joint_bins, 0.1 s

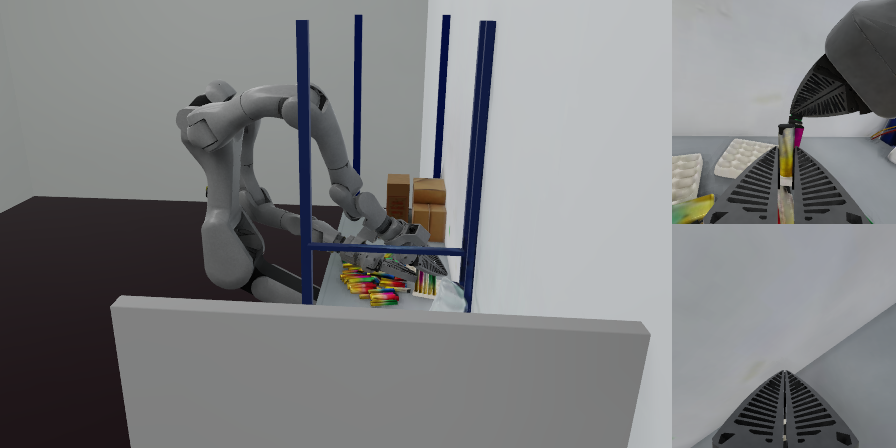R joints 34 -19 -164 -109 -158 30 13, 680 -148 87, 72 20 -67, -34 -74 -59, 0. L joints 88 2 38 -97 -15 13 23, 597 -110 52, 91 -31 -26, -27 -95 17, 17. Camera 527 -1767 824, -9 93 -34, 99 10 0

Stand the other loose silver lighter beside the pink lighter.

128 128 128 128 128 128 128 0 128 128 128 129 128 127 128 9
